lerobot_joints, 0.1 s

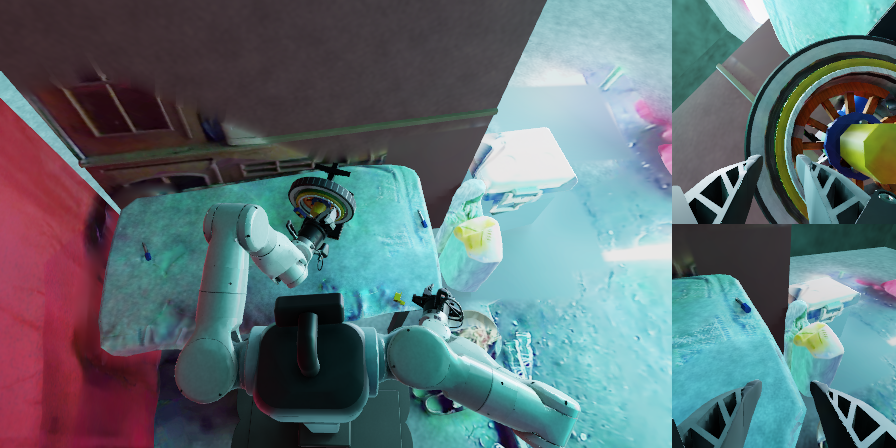R joints 16 28 -77 -134 60 -16 -51, 270 -384 117, 79 -34 -52, -39 -92 1, 40. L joints -22 -99 74 -104 -45 51 54, 515 -54 228, 84 -50 -20, 25 69 -68, 27. Camera -169 -33 1320, 50 -3 -86, -5 -100 0
{"right_j1.pos": 16.1, "right_j2.pos": 28.3, "right_j3.pos": -76.6, "right_j4.pos": -133.7, "right_j5.pos": 60.4, "right_j6.pos": -16.0, "right_j7.pos": -51.4, "right_grip.pos": 49, "left_j1.pos": -21.9, "left_j2.pos": -98.6, "left_j3.pos": 73.9, "left_j4.pos": -104.5, "left_j5.pos": -45.5, "left_j6.pos": 51.3, "left_j7.pos": 54.3, "left_grip.pos": 33}

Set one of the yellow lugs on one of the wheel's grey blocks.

{"right_j1.pos": 16.1, "right_j2.pos": 28.3, "right_j3.pos": -76.6, "right_j4.pos": -133.7, "right_j5.pos": 60.4, "right_j6.pos": -16.0, "right_j7.pos": -51.4, "right_grip.pos": 48, "left_j1.pos": -23.1, "left_j2.pos": -100.7, "left_j3.pos": 75.5, "left_j4.pos": -105.8, "left_j5.pos": -50.0, "left_j6.pos": 50.0, "left_j7.pos": 57.8, "left_grip.pos": 36}
